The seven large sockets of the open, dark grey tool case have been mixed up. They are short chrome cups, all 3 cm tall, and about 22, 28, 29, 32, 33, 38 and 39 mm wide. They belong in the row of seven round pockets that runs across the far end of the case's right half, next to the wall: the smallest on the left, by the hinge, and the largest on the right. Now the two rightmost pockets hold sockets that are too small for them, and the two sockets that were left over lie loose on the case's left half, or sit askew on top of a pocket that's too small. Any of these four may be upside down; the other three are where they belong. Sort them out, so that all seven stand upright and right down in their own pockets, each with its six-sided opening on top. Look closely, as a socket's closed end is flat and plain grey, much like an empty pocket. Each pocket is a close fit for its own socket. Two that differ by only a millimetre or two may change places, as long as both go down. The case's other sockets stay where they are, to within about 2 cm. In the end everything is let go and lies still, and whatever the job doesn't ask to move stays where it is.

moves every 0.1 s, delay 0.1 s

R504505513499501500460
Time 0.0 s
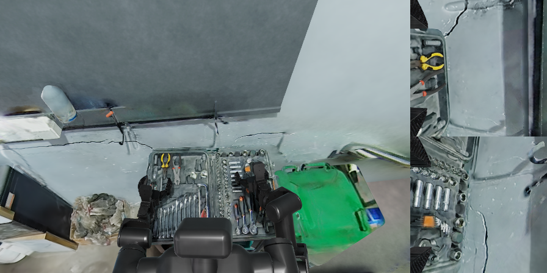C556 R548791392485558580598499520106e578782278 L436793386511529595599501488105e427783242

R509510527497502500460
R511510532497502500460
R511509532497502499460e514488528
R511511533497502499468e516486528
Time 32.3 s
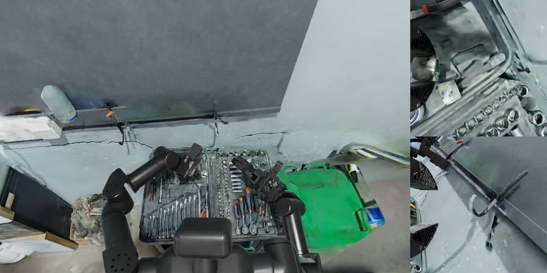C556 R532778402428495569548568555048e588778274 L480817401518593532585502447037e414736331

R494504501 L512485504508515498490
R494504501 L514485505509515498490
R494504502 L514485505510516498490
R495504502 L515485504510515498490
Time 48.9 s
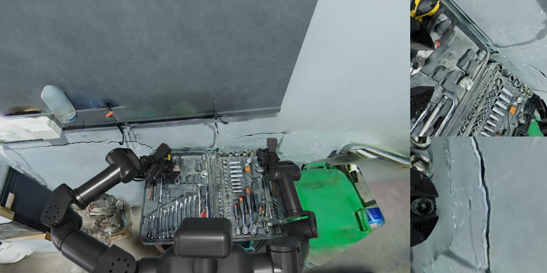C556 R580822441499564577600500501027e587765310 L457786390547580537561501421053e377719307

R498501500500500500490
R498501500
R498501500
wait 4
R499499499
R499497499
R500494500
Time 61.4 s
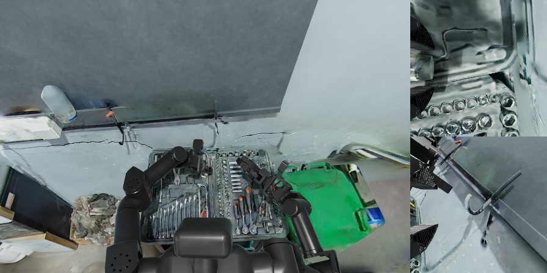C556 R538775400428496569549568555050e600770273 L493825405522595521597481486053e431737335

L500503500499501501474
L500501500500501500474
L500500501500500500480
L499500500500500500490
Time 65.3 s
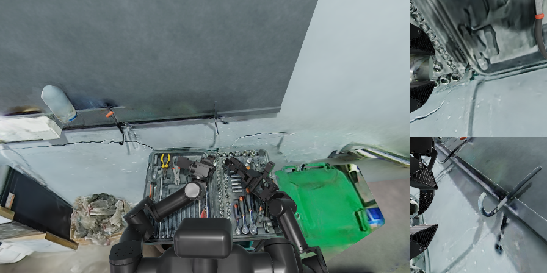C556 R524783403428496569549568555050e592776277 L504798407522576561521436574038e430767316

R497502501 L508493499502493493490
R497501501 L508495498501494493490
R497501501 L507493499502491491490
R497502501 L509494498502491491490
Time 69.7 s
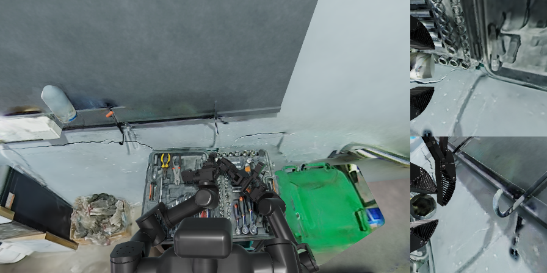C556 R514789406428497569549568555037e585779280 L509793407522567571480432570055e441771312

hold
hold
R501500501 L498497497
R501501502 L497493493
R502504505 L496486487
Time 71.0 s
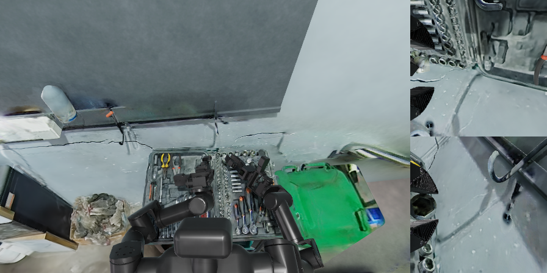C556 R527796415439519577569559541037e590776285 L501785397521567571480432570055e432769313

R529504516497505490490 L481497495e486506489
R528504516497505491490 L481498495e486507487
R530507517496505489490 L479500494
R529505516497505490490 L480500496
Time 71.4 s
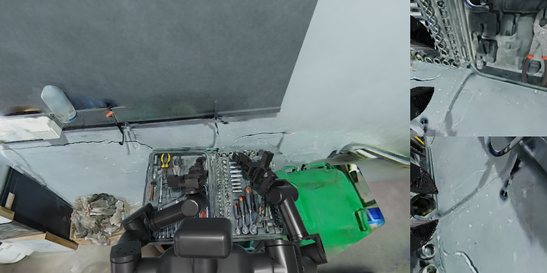C556 R538800421448532579580551532037e593773289 L493784395521567571480432570055e426771310

R529504516497505490490 L481499496
R531509516495505489490 L478499495
R529506516496504490490 L479500496
R528505516496504490490 L480500496
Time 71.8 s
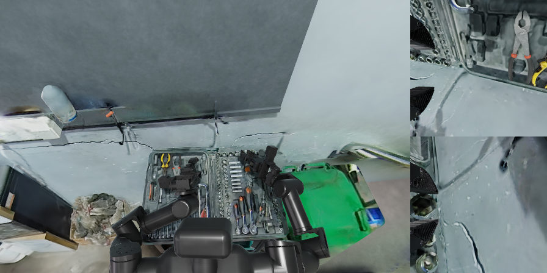C556 R550803427459544580588541523037e595769294 L484784394521567571480432570055e418771306

R531508516495504488490 L478500496
R528505515496504490490 L479500497e485503485
R529505516495504490490e496491519 L479500496e485502484
R531510516494504488490 L477501496
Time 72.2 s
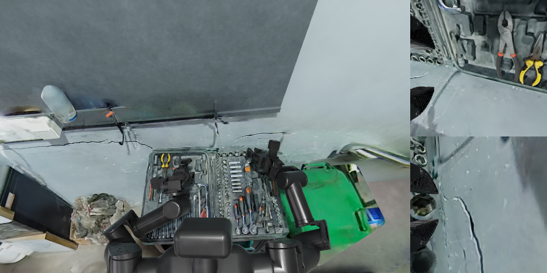C556 R561806432470555578594529515037e596765301 L476784393521567571480432570055e411771301

R526505515496504491490 L479500497
R523506514496504491490 L480500497
R522509512495503491490 L481501497
R518507511495503492490 L482501498
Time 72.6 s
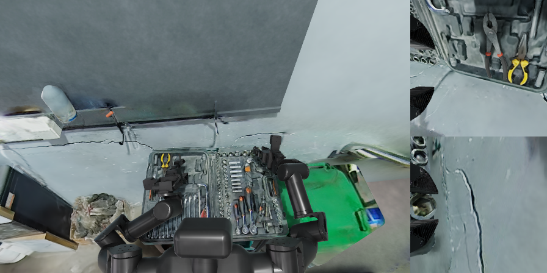C556 R572810437483564575598517508037e594761308 L468785392521567571480432570055e405771296

R515504509496502494490 L487500498
R509504506497502495490 L488500498
R507504504497502494490 L489500498
R504504502497501495490 L490501498
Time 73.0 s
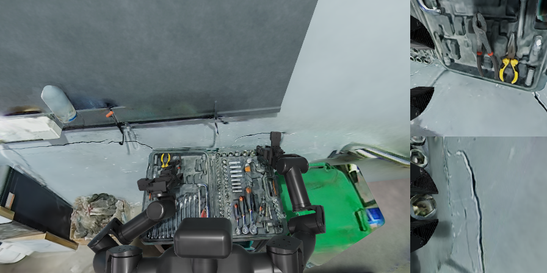C556 R577813439491570571600509504037e592758314 L462785392521567571480432570055e400770292

R504502503498501496490 L492500499
R505503503498501496490 L492500499
R504503502498501496490 L492500499
R504503502498501496490 L493501499
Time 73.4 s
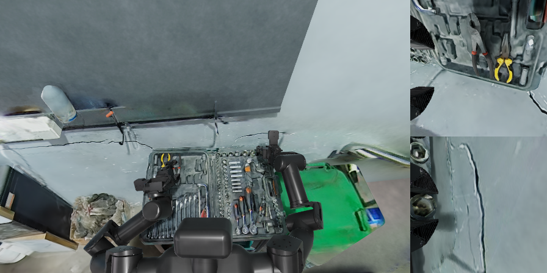C556 R578815440496573569600504502037e591757317 L458785392521567571480432570055e398769290

R504502502498501497490 L495500499
R503500501 L497500499
R502499501
R502500500
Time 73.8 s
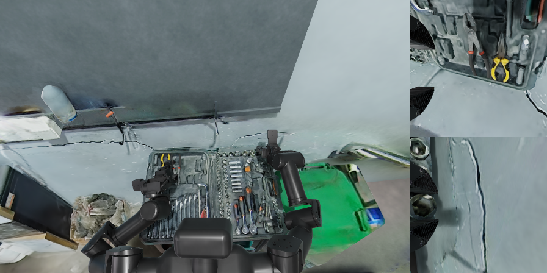C556 R579815440498574567600501501037e589756319 L456786391521567571480432570055e397769289

R502500500
R502500500
R502500500
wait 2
R501503500
R501507501
R500509501
R498509500
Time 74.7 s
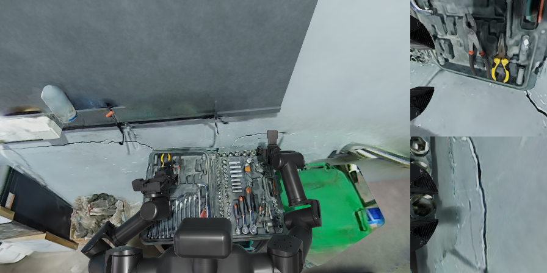C556 R580817441499574567600500501037e589756319 L457786391521567571480432570055e397769289

R498508501
R498508501
R498508501
R498507502
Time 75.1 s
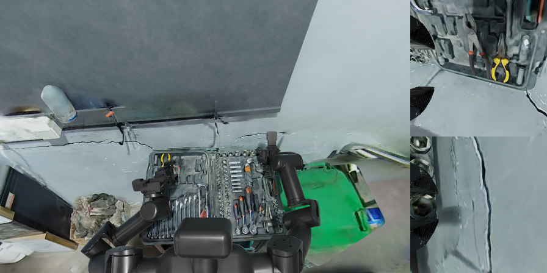C556 R580820441499574567600500501037e588757319 L457786391521567571480432570055e397769289

R498505501
R498502500
hold
hold
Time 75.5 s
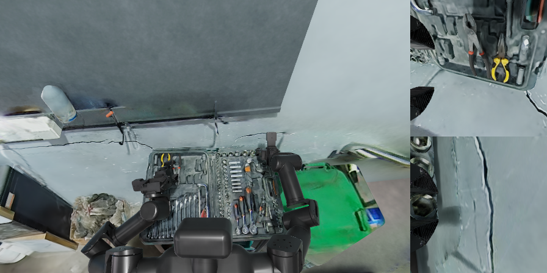C556 R580822441499574567600500501037e588757319 L457786391521567571480432570055e397769289

hold
R499501500
R499503500
R499502500500500500514
R499502500500500500507
R500501500500500500505
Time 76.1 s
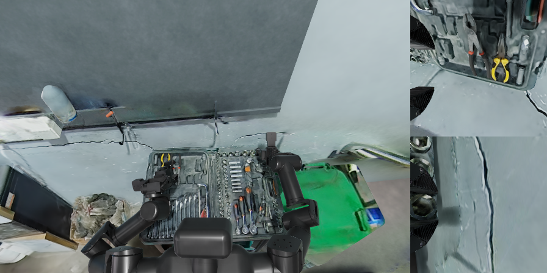C556 R579822441499574567600501501041e587757319 L457786391521567571480432570055e397769289

hold
R500502499
R500502499
R500497499
R500492499
R501482500
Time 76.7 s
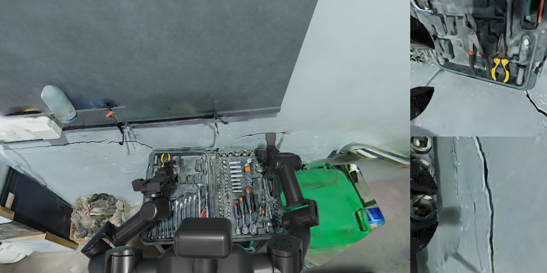C556 R579821441499574567600500502044e588757319 L457786391521567571480432570055e397769289

R503475501
R504473497501501500527
R504477490501500500527
R505478478500500500520
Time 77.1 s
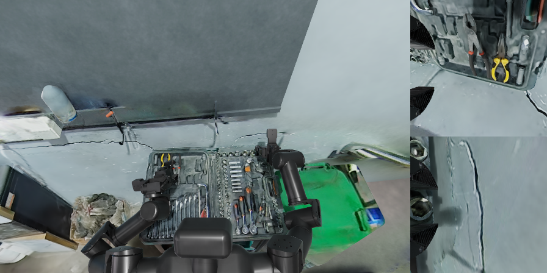C556 R578813440499574567600501501056e590756318 L457786391521567571480432570055e397769289

R506477469500500500508
R506475466
R508477463
R505487478
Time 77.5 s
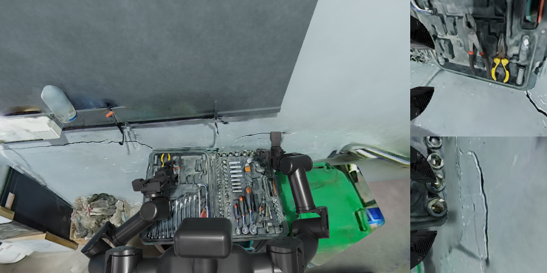C556 R579803428498574567600501502070e596759310 L457786391521567571480432570055e397769289

R505496493
R502500498
R502500499
hold
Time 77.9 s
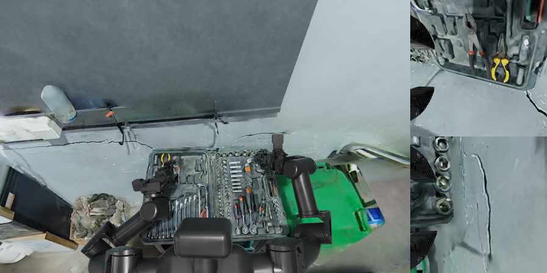C556 R580801424498574567600501502070e598760307 L457786391521567571480432570055e397769289

hold
hold
hold
hold
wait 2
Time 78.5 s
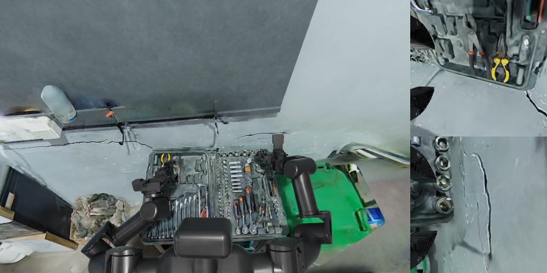C556 R580801424498574567600501502070e598760307 L457786391521567571480432570055e397769289

hold
hold
hold
hold
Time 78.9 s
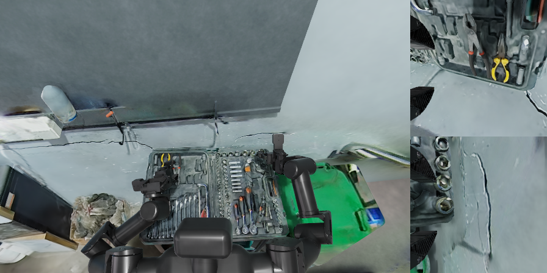C556 R580801424498574567600501502070e598760307 L457786391521567571480432570055e397769289

hold
hold
hold
hold
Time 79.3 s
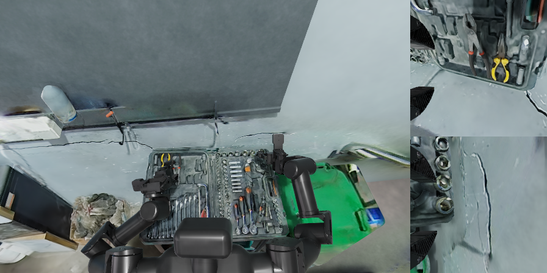C556 R580801424498574567600501502070e598760307 L457786391521567571480432570055e397769289

done
